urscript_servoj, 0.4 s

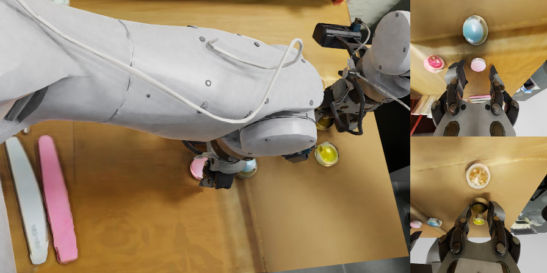R joints -2 -42 -13 -94 12 48 61, 402 -229 18, 0 0 -100, -1 -100 0, 36. L joints -2 -81 20 -93 10 -4 -67, 318 -9 28, 1 0 -100, -100 0 -1, 51. Camera 137 204 704, 30 -29 -91, -8 -96 28
servoj([-0.0325, -0.7384, -0.2331, -1.6488, 0.2038, 0.8313, 1.0604]) # right
rq_move(179) # right
servoj([-0.0392, -1.4061, 0.3557, -1.6227, 0.1828, -0.0710, -1.1707]) # left
rq_move(148) # left

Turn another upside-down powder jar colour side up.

servoj([-0.0386, -0.7420, -0.2329, -1.6427, 0.2049, 0.8283, 1.0552]) # right
rq_move(146) # right
servoj([-0.0123, -1.4161, 0.3764, -1.5977, 0.2053, -0.0732, -1.1476]) # left
rq_move(232) # left
